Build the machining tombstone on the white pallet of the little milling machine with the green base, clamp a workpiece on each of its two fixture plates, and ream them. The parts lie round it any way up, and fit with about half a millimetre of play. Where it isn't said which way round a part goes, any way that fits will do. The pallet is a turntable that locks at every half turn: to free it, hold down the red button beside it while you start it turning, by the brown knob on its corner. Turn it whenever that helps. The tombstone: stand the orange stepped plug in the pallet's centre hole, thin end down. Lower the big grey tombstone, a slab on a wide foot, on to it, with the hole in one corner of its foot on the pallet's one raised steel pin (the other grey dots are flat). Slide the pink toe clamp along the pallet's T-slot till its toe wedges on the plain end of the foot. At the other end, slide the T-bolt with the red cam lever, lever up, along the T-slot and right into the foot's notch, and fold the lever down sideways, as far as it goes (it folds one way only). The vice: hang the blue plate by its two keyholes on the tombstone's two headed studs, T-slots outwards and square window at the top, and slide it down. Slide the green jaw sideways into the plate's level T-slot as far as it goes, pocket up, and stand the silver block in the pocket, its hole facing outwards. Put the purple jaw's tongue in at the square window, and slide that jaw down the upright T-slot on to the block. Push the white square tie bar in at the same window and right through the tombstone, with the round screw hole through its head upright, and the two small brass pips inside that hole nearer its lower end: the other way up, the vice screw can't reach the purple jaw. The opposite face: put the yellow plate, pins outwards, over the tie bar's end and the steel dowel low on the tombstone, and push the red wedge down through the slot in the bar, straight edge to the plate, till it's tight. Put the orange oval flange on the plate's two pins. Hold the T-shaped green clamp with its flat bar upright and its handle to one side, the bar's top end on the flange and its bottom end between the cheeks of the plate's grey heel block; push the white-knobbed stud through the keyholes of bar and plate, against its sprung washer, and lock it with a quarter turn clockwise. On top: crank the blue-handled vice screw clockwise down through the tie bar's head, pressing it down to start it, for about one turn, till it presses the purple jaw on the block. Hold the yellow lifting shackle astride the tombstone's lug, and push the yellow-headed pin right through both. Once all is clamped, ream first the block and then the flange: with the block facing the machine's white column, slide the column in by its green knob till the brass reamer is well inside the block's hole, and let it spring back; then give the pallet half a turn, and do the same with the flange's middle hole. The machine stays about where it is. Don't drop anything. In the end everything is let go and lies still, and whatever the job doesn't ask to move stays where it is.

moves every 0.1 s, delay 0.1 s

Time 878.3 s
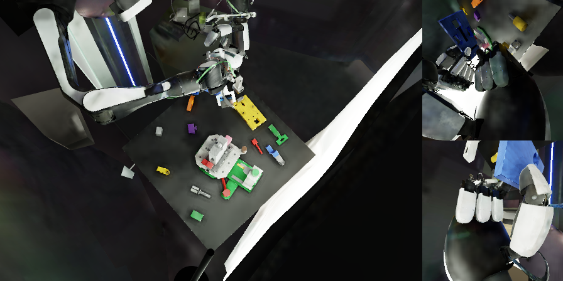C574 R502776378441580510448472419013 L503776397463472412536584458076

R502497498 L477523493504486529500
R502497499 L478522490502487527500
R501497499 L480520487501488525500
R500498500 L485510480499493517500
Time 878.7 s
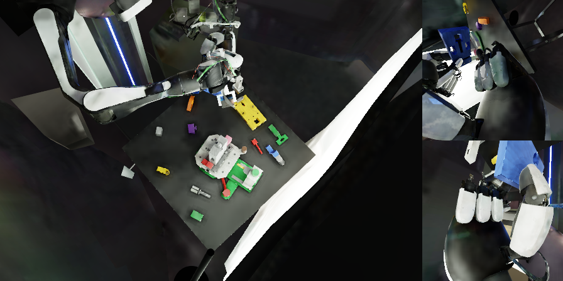C574 R502776377442581508448471420013 L497783395488467406513593466076

R500499499 L490501476498497509500
R500499499 L497497483498499503500
L500499494
hold
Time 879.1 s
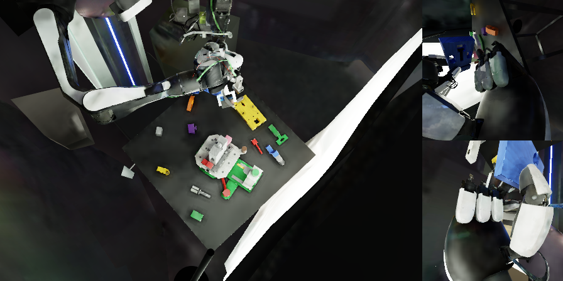C574 R502776377442581509448471420013 L494783387497464407503593464077

hold
hold
L500500495
L501499490
L501497488
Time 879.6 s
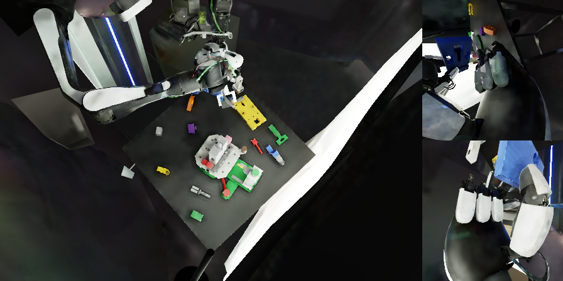C574 R502776377442581509448471420013 L494784387497466406503594466077

L501497489
L500499492
L500499492
L501499492499499501500
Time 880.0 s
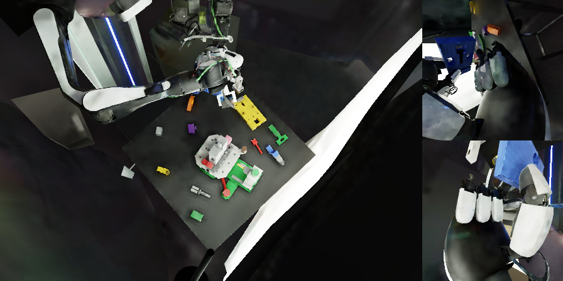C574 R502776377442581509448471420013 L494783383497465406504594465077

L500498492
L499499494
L499499497500500500460
L500500499500500500460
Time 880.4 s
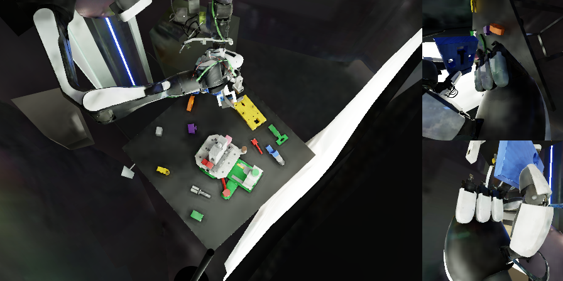C574 R502776377442581509448471420013 L494783381498464407503593464068

L500500499500500500460
L499499499500500500460
L499499499500500500460
L500499499499500500460
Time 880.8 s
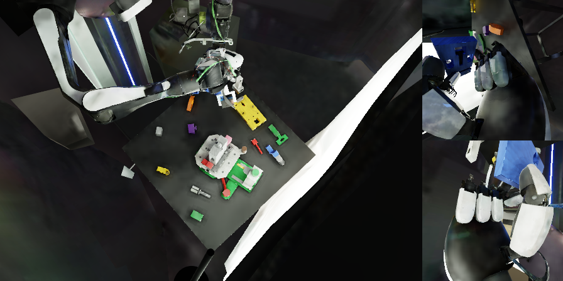C574 R502775377442581510447472420013 L494783380498465406504594465058

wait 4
R500501500500500500521
R500501500500500500521
R500501500500500501513
R500500500500500500510
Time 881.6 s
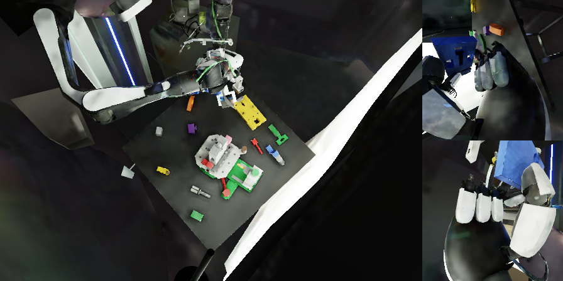C574 R502775377442581509447472420019 L494783380498465406503593465058

R500500500500500500508
R500500500500500500506
R500500500500500500505
R500500500500500500505
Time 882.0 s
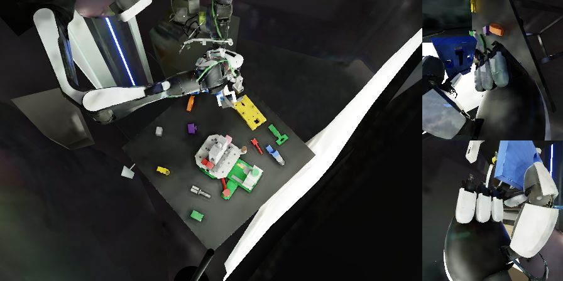C574 R502775377442581509447472420023 L494783380498465406503593465058

R500500500500500500505
R500500500500500500505
R500500500500500500505
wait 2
R507490499
R515480498
R515467489504506500534
R510459482509512500534
R494466471514518505526
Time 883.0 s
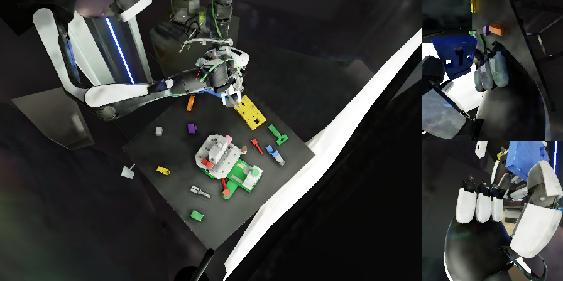C574 R506767376442580515444474421037 L494783380498465406503593465058

R482476461516522508516
R475487456518523511510
R472492456518524512507
R472497457518524513506 L500493491497497505490
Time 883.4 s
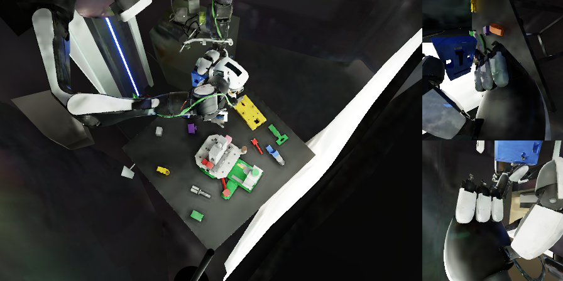C574 R498757363442563552425484436053 L494783380498465406503593465058

R471500458518523513505 L500487481494494510490
R470503459518523513505 L497480475492491517490
R469504460518524513505 L496477473491488523490
R468507460517524514500 L494478474492488526490
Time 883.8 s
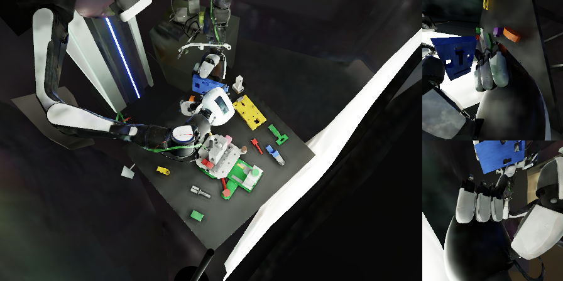C574 R489756352451539578413484454054 L495778373514459410492590458058

R468509459516524515500 L491479475492489528490
R467512458515524516500 L490482477493490528490
R467513459514524516500 L491484477494491529490
R466516459513524517500 L491488477494491530490
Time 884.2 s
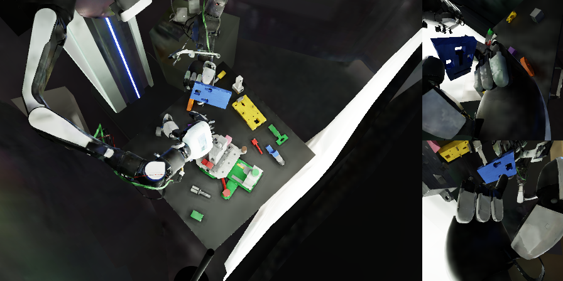C574 R477760338477507597406471480054 L494769363549465420464575445058

R465517459512524518500 L490489477495492530490
R464520458510524519500 L489492477496493530490
R464522458508524519500 L489493477496494530490
R463525457506524520500 L489496477496494530490
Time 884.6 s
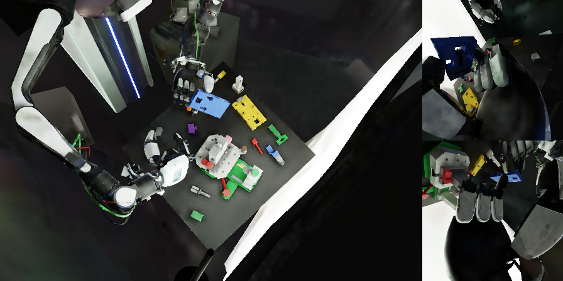C574 R466765326504490599412453499054 L493767355568484429447556436058

R462527456504524521500 L489498476497494529490
R462528455501523521500 L490501474498494530490
R463528456498521520500 L491503474499494530490
R469521463496516515500 L492507472499493529490
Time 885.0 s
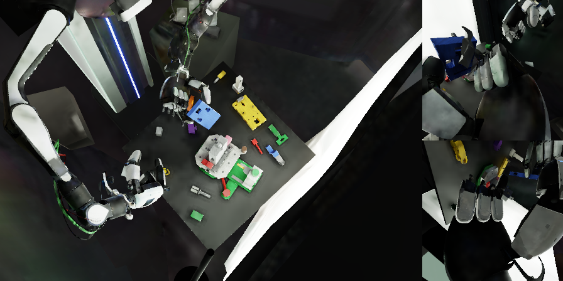C574 R451776309541491591434428523054 L491768345576519438435525428058

R475514470495511511500 L494510470500493529490
R487506483497506506500 L499514466500491527490
R495502493498502502500 L505516464501490524490
L513510469500493513490
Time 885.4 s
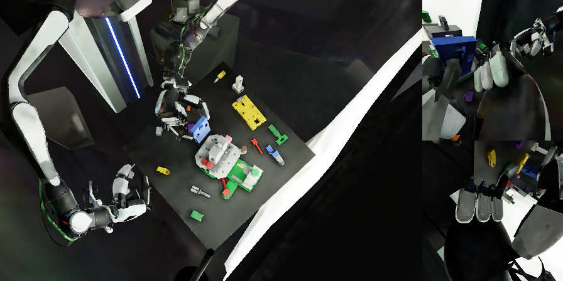C574 R444780301550499587444424532054 L491773335571546447439504421058

L518503475499497503490
L513500487
L506499495
L500499498
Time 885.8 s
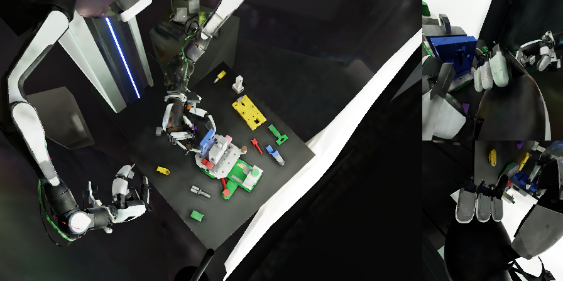C574 R444780301550500587444424532054 L497775327571551451444499417058

L498499499
L498498499
L498498499
hold
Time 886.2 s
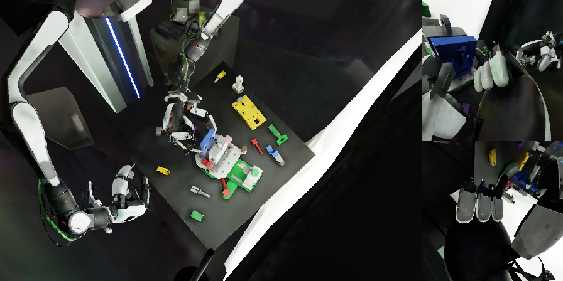C574 R444780301550500586444424532054 L497775327571551451443499418058

hold
hold
L501501500501499500490
L503502499501498499490
L502501499
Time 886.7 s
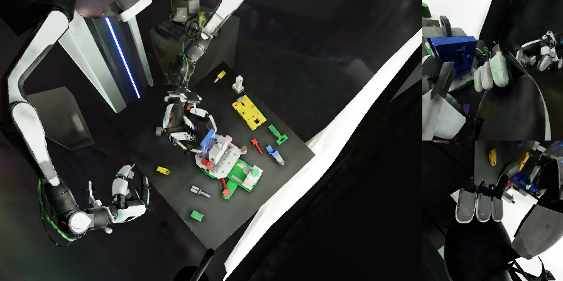C574 R444780301550500586444424532054 L497775327571551451444500417058

hold
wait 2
L501500499
L502501498
L503501499
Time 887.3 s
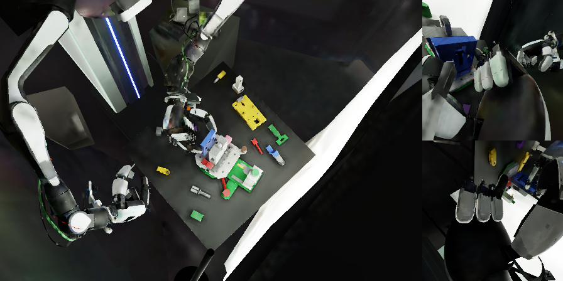C574 R444780301550500586444424532054 L497775327572551452444500417058

L504500500
L504499499
L503498498
L504499497
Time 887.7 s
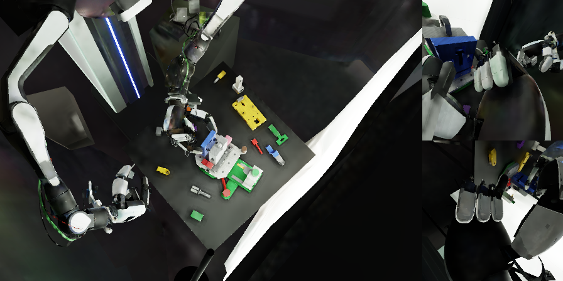C574 R444780301550500586444424532054 L498775326571551452444500417058

L504501497
L506501497
L509500497
L511499497
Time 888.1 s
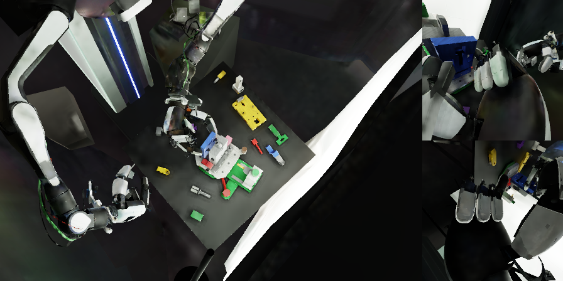C574 R444780301550500586444424532054 L497776325570552451443500418058

L500500500500500500490
L500500500
hold
L502499500
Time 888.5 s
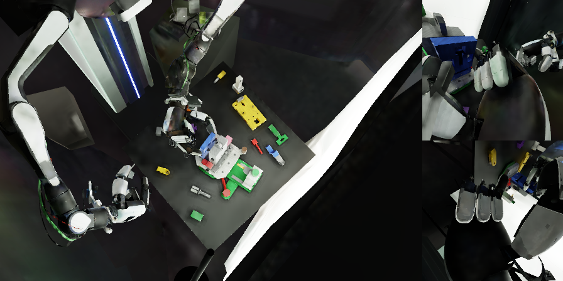C574 R444780301550500586444424532054 L497776325570552451442500418058

L502500500
L510497504499497498490
L518494508499495496490
L513491505497497496490
L507489500496499497490
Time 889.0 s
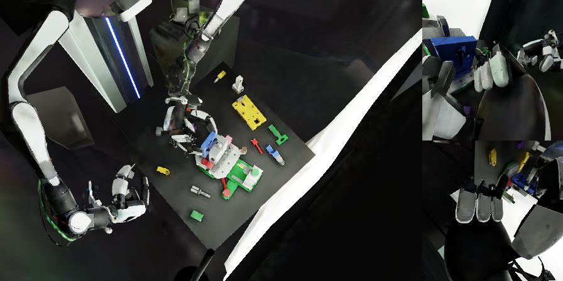C574 R444780301550500586444424532054 L498775326571551451443501418058

L503494499498501499490
L500500499499501501490
L503505501501500501490
L506509504503498501490
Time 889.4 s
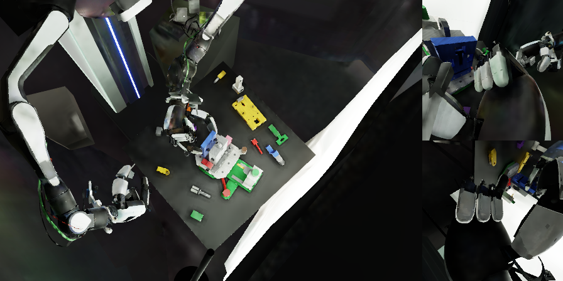C574 R444780301550500586444424532054 L497775326570550449442499419058

L510506505503496500490
L514501504501495499490
L511493501498497497490
L509488499496498496490
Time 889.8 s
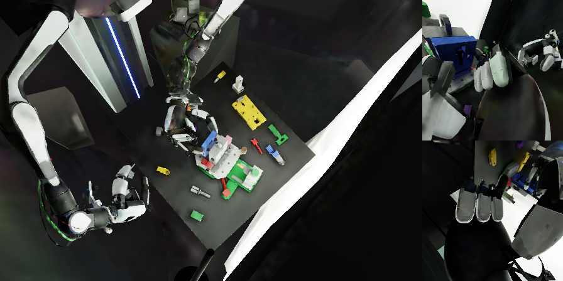C574 R444780301550500586444424532054 L498776326571551451443501418058

L509492500497498498490
L509496500
L508497499499499499490
L506498499
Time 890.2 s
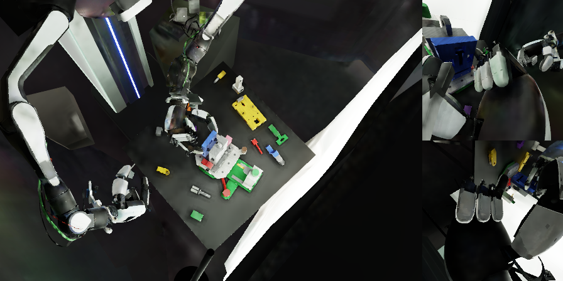C574 R444780301550500586444424532054 L498775326571550451443500418058

L506497499
L507497499
L507497499
L507497499
L507497499
L507497499
L506498499
L506497499
L509495501499498498490
L512493502499497497490
L509492501498498497490
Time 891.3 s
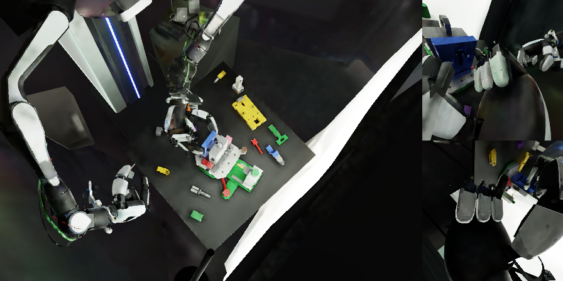C574 R444780301550500586444424532054 L498776326571550451442501418058

L506491499497500498490
L505495499498500499490
L504499500499500500490
L506501501500498500490
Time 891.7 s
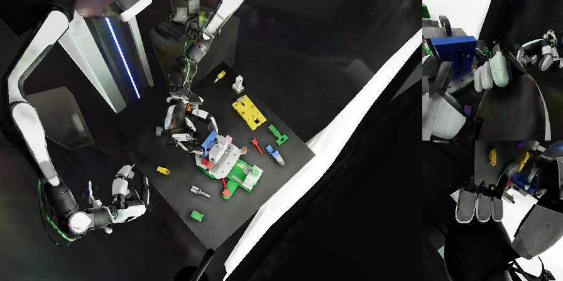C574 R444780301550500586444424532055 L498775326570551450442499419058

L509503503501497499490
L511500503501496499490
L513496503499496498490
L510493501498497498490
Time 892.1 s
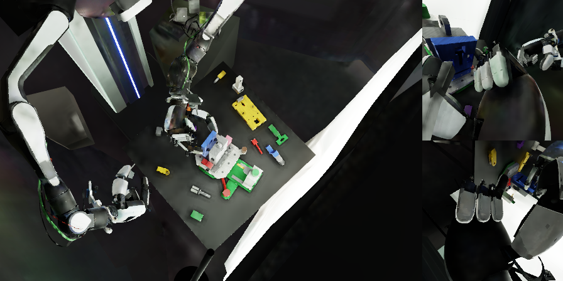C574 R444780301550500586444424532055 L498776326571550450442501418058

L508490500497498497490
L510494501497498498490
L512496501498497499490
L510497500
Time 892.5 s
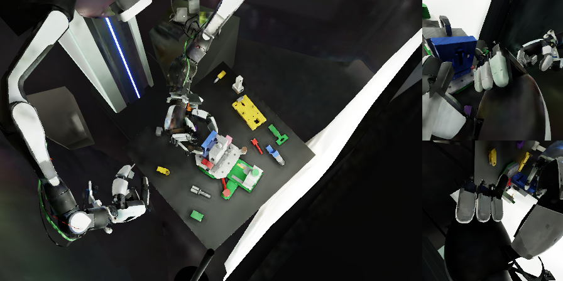C574 R444780301550500586444424532055 L498775326571550450442500418058

L508498500500498499490
L509497500
L509497500
L509497500
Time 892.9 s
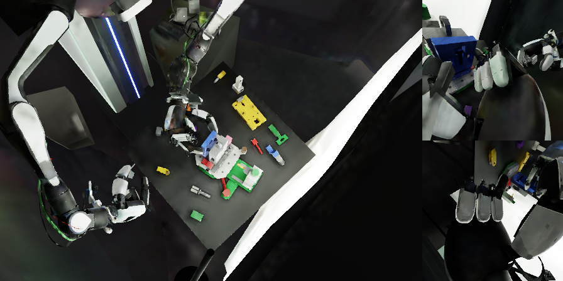C574 R444780301550500586444424532055 L498775326571550450442501418058

L509497500
L509497500
L509497500
L509497500
L509497500
L506498501
L503498502499499499490
L504498502
L501498503
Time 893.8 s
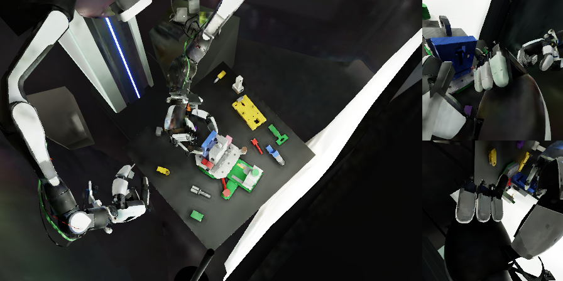C574 R444780301550500586444424532055 L498775326571550450442501418058

L499499504500500500490
L498500503
L498501502
L498501502
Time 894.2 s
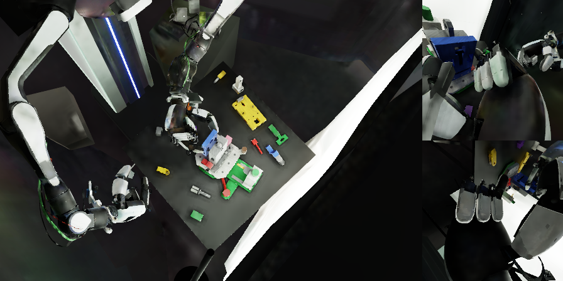C574 R444780301550500586444424532055 L498775327572549450443500418058

L499501502
L499501501
L499501501
hold
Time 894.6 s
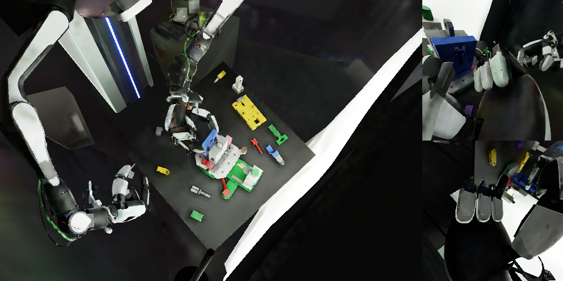C574 R444780301550500586444424532055 L499775327572549451443501418058

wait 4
L497501499
L496500499
L497500499
hold
hold
hold
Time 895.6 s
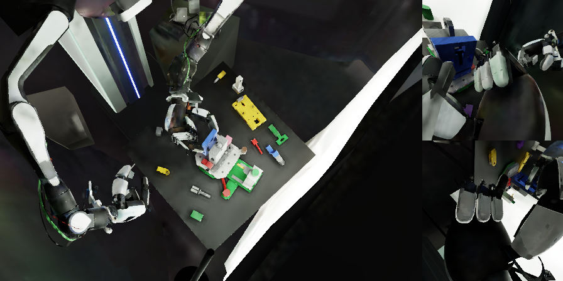C574 R444780301550500586444424532055 L498775327572549451443501418058

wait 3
L501500498
L501501496
L502501497
L503501499
L505500498
L506500496
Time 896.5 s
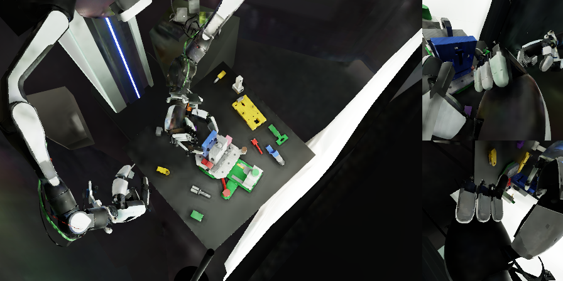C574 R444780301550500586444424532055 L498775326571550450443500418058

L500500500
L500500500
hold
hold
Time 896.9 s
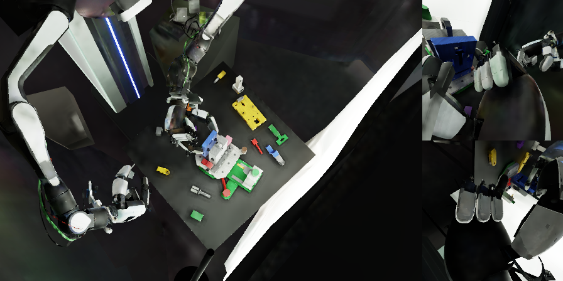C574 R444780301550500586444424532055 L498775326571550450443500418058

hold
L508501502500498500490
L514501504500496499490
L510496501499498497490
L506490498497499496490
L500494498497501499490
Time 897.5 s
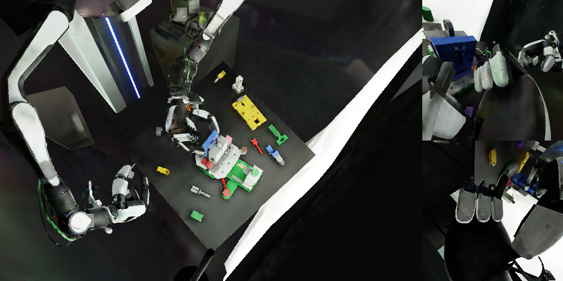C574 R444780301550500586444424532055 L499775326572549451443501418058

L495496497498502500490
L496502499500501501490
L498508501502501502490
L504507503502499501490
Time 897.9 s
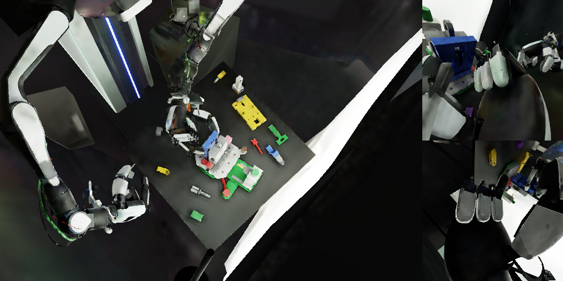C574 R444780301550500586444424532055 L499775326571549450443499418058

L509505505502496500490
L506503504502497500490
L505498502500498499490
L506492501498498497490
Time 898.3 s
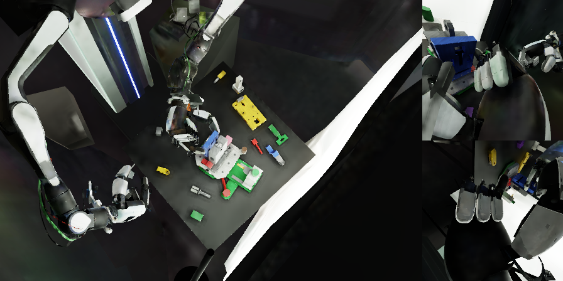C574 R444780301550500586444424532055 L499775326572549451443501418058

L505495501498499499490
L504499501
L503500500499500500490
L501501500500500500490
